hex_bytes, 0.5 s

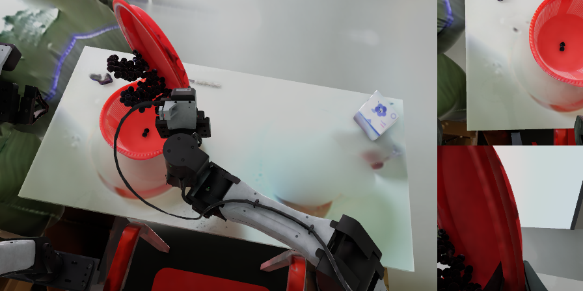R -55 570 389, -1 -3 100, 100 -6 1, 12. L -374 553 347, 10 89 44, 98 -2 -17, 98. Camera 857, 2 90 43, 100 -2 0

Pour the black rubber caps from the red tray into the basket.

8C07DE7977D68AC791FFF800800800800800800000
